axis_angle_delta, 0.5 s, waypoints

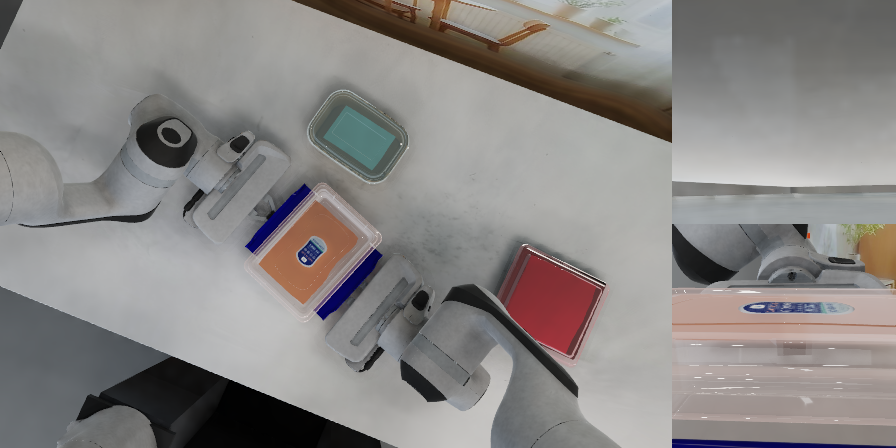R 425 -33 27, 27 92 -27, 96 -28 1, 0. L 482 135 27, -28 -92 -27, 96 -29 2, 0. Camera 438 -14 973, 8 4 -100, 40 -92 0

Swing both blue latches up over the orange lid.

right position: 0.0 -0.1 -0.1; rotation: -1.00 0.09 -0.01 0.3
left position: -0.3 0.1 0.0; rotation: 0.75 0.57 -0.33 0.6
